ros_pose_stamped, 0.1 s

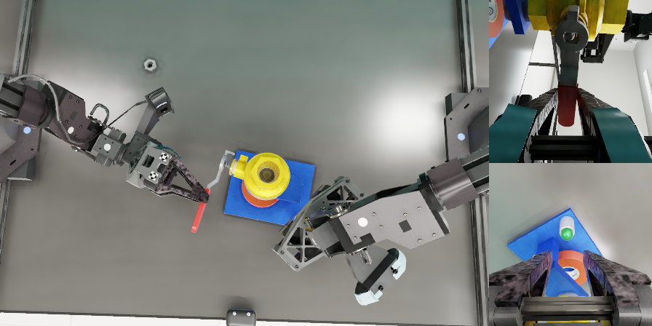R -155 -104 88, 10 10 -99, -74 67 0, 34. L -125 64 134, -43 -90 -7, 0 -8 100, 19. Camera -194 5 811, 18 -1 -98, 3 -100 1
right_pose: {position: {x: -0.1555, y: -0.1038, z: 0.0876}, orientation: {x: -0.405, y: 0.912, z: 0.026, w: 0.064}}
right_gripper: {position: 0.0338}
left_pose: {position: {x: -0.1251, y: 0.0639, z: 0.1336}, orientation: {x: 0.716, y: -0.150, z: -0.162, w: 0.663}}
left_gripper: {position: 0.0192}

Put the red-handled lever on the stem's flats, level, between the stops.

right_pose: {position: {x: -0.1554, y: -0.1037, z: 0.0878}, orientation: {x: -0.405, y: 0.912, z: 0.026, w: 0.064}}
right_gripper: {position: 0.0334}
left_pose: {position: {x: -0.1261, y: 0.0601, z: 0.1335}, orientation: {x: 0.715, y: -0.150, z: -0.162, w: 0.663}}
left_gripper: {position: 0.0074}
